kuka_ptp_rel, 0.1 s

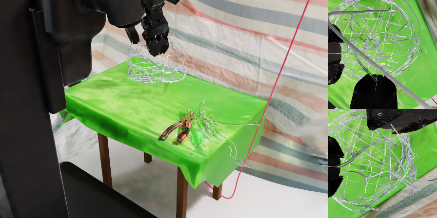R joints -107 -26 112 -113 -124 42 -45, 410 7 198, 38 20 -91, 81 -54 22, 1. L joints -88 55 -87 -107 135 61 35, 389 105 225, 8 -40 -91, -55 -78 30, 1. Camera -578 -798 755, 66 52 -54, 62 -78 0

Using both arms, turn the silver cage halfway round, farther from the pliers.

R: PTP_REL {A1 -0.16, A2 -0.73, A3 -0.14, A4 0.36, A5 6.12, A6 1.99, A7 6.28}
R: GRIP(0.0)
L: PTP_REL {A1 0.62, A2 0.57, A3 -0.42, A4 -2.12, A5 2.30, A6 -4.66, A7 3.56}
L: GRIP(0.0)
